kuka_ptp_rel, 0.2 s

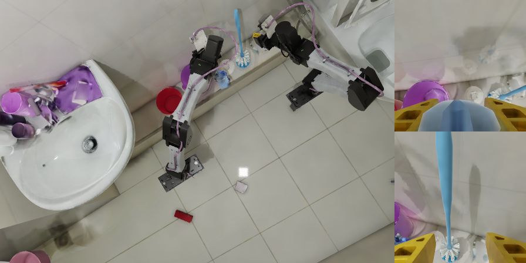R joints 14 52 28 -6 0 0, 304 -274 423, 84 21 -49, 25 -97 0, 44. L joints -54 122 112 -46 -26 -39, 371 -44 432, 65 -15 -74, -15 -99 7, 38. Camera -105 62 1665, 16 8 -98, -53 -83 -16

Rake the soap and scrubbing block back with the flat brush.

R: GRIP(44.7)
L: PTP_REL {A1 0.75, A2 5.30, A3 7.88, A4 -0.61, A5 -1.67, A6 1.77}
L: GRIP(0.0)
